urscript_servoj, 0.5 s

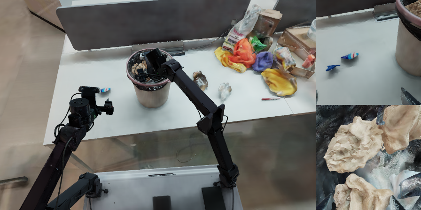R joints 35 126 140 -59 0 19, 473 37 244, 54 40 -75, 35 -91 -23, 58. L joints -18 52 56 -30 -12 -2, 311 250 286, 89 -7 -46, -10 -99 -4, 85. Camera -158 13 957, 54 -2 -84, -7 -100 -1
servoj([0.6117, 2.2075, 2.4350, -1.0266, 0.0057, 0.3399]) # right
rq_move(86) # right
servoj([-0.3144, 0.9068, 0.9775, -0.5226, -0.2035, -0.0297]) # left
rq_move(8) # left

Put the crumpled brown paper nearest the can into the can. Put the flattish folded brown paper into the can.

servoj([0.6147, 2.1820, 2.4332, -1.0376, 0.0132, 0.3412]) # right
rq_move(77) # right
servoj([-0.2304, 0.7720, 0.9000, -0.5781, -0.1674, -0.0578]) # left
rq_move(7) # left
